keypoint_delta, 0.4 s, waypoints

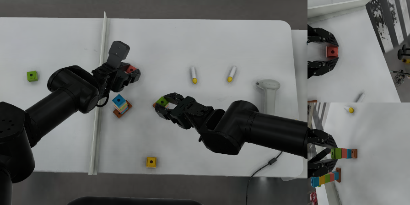R 32 1080 351, -45 77 46, -71 0 -71, 31. L -78 1134 493, 35 77 54, 85 -1 -53, 31. Camera 1155, 0 95 31, 100 0 0

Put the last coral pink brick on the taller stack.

R500501500516499515485499486 L500500500489500507510500494
